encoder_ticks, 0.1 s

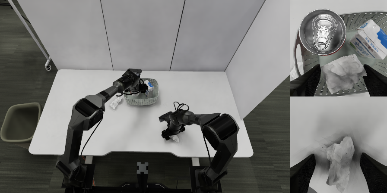R joints 33 104 -44 -2 36 3, 223 -160 13, -1 -1 -100, 53 -85 0, 73. L joints -33 123 -103 11 54 -34, 445 50 117, 34 -6 -94, -8 -100 3, 70. Camera -146 -15 959, 55 1 -84, 3 -100 1
2428,3234,1546,2024,2458,2080,73,1671,3449,875,2176,2664,1665,70

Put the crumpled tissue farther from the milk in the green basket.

2423,3244,1557,2021,2432,2090,68,1675,3494,885,2166,2620,1672,30
